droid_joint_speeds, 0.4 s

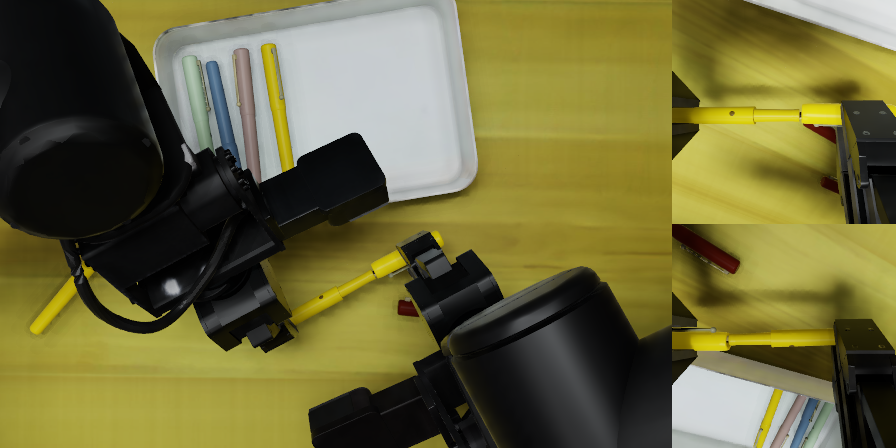R joints -93 -24 130 -136 -63 63 -33, 282 -58 84, 41 23 -88, 78 41 47, 17. L joints -79 34 -106 -104 107 66 6, 228 63 80, -41 -22 -88, -78 -42 47, 12. Camera 300 2 698, 2 2 -100, 0 -100 -2

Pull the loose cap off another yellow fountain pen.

[-0.19, -0.10, 0.09, 0.07, 0.05, -0.17, 0.44, 1.00, -0.02, 0.25, -0.06, -0.28, 0.02, -0.02, 0.34, 1.00]
